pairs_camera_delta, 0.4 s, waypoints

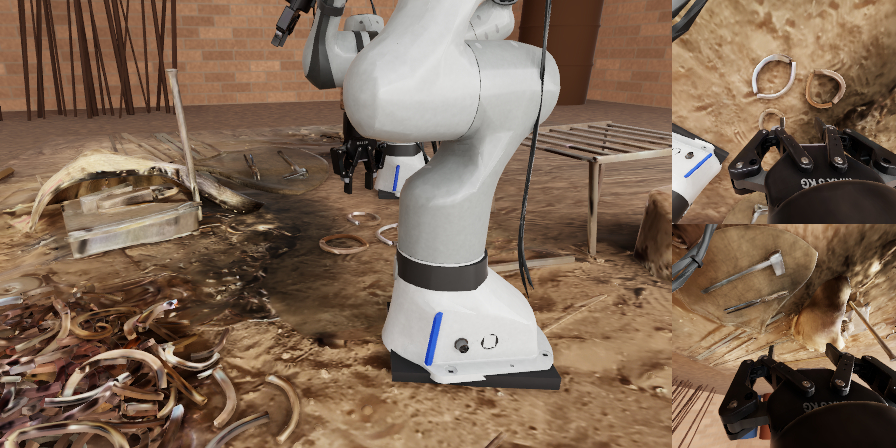R -168 -503 1287, -50 80 32, -4 35 -94, 88. L 50 -81 1010, -1 93 36, -81 20 -55, 55. Camera 383, 0 -94 -35

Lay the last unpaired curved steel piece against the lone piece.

L: position x=-20 y=-34 z=+7 rotation rx=-0.6 ry=-5.2 rz=-3.3 grip=+15
